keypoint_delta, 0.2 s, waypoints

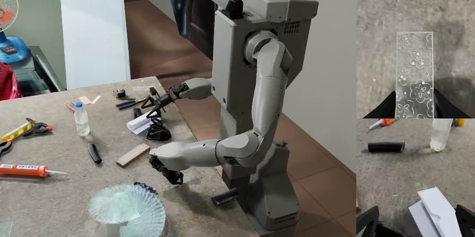R -171 1187 1800, -86 41 -31, -34 -2 94, 89. L -1 1299 1395, 41 86 29, 54 3 -84, 43. Camera 1312, 0 56 83, 100 0 0

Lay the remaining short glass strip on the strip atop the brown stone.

R499498499499500504502500495 L503502501494499506506502487
